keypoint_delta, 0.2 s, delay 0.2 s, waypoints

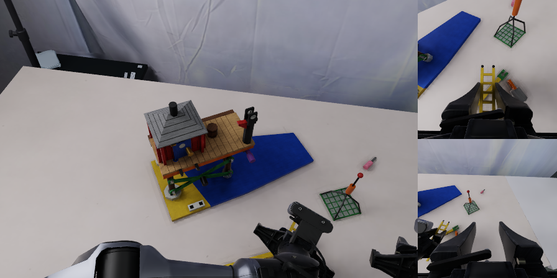R 341 520 175, 32 64 70, 94 -12 -32, 47. L 177 680 245, 21 81 54, 84 13 -53, 29. Camera 734, 0 79 61, 100 0 0

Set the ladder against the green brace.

R500502518519476519521436529 L463420533491511472537529436
